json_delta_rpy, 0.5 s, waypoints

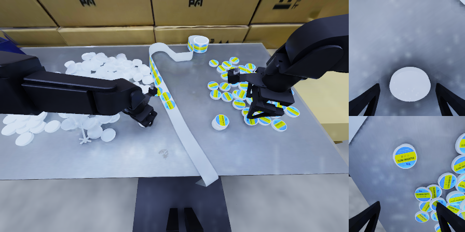R 401 -203 151, 0 1 -100, 95 -30 0, 77. L 433 156 19, 0 -1 -100, -58 -82 0, 76. Base. Camera 218 29 428, 49 -1 -87, -3 -100 -1

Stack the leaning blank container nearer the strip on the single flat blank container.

{"right": {"position": {"x": 0.2, "y": 0.1, "z": -0.2}, "rotation": {"roll": -0.3, "pitch": 0.1, "yaw": 0.6}, "grip": 0.78}, "left": {"position": {"x": 13.2, "y": 3.2, "z": 36.3}, "rotation": {"roll": -0.5, "pitch": 0.3, "yaw": -0.2}, "grip": 0.72}}
